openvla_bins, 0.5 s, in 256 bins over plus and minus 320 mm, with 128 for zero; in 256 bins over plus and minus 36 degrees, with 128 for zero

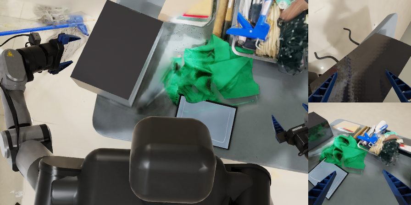R 419 33 1185, -28 -64 71, 94 -34 6, 101. L -291 -188 1390, 58 -28 77, 39 -73 -56, 101. Camera 1446, 0 -17 -98

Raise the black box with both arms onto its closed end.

128 128 128 128 128 128 255 129 124 132 96 125 109 255
